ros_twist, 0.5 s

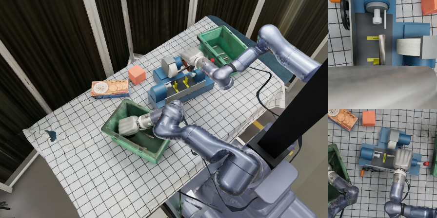R 509 -103 192, 16 15 -98, 98 -17 14, 8, tips -10 98 110, -28 108 139, -27 72 89, -41 85 76, -54 84 63. L 487 269 44, 30 -31 -90, 60 79 -7, 9, tips -1 102 105, 17 116 133, 22 85 85, 38 88 75, 62 88 84. Camera -26 490 1081, 41 -34 -85, -63 -77 0

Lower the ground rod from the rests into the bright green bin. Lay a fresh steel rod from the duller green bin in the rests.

right_twist: {linear: {x: -0.002, y: -0.006, z: 0.009}, angular: {x: 0.00, y: 0.03, z: 0.00}}
right_gripper: {position: 0.000}
right_thumb: {thumb_x: 0.000, thumb_y: 0.000, thumb_z: 0.000}
right_index: {index_x: 0.000, index_y: 0.000, index_z: 0.000}
right_middle: {middle_x: 0.000, middle_y: 0.000, middle_z: 0.000}
right_ring: {ring_x: 0.000, ring_y: 0.000, ring_z: 0.000}
right_little: {little_x: 0.000, little_y: 0.000, little_z: 0.000}
left_twist: {linear: {x: -0.001, y: 0.000, z: -0.001}, angular: {x: 0.00, y: 0.00, z: 0.00}}
left_gripper: {position: 0.000}
left_thumb: {thumb_x: 0.000, thumb_y: 0.000, thumb_z: 0.000}
left_index: {index_x: 0.000, index_y: 0.000, index_z: 0.000}
left_middle: {middle_x: 0.000, middle_y: 0.000, middle_z: 0.000}
left_ring: {ring_x: 0.000, ring_y: 0.000, ring_z: 0.000}
left_little: {little_x: 0.000, little_y: 0.000, little_z: 0.000}
